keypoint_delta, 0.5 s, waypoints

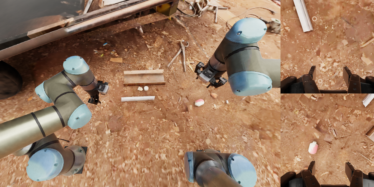R 327 495 311, 15 98 12, -65 0 76, 62. L -247 632 279, -1 100 0, -25 0 -97, 56. Camera 759, 0 90 44, 100 0 0

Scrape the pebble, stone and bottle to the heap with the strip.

R413598534440504462508504482 L437484482492500498512500502
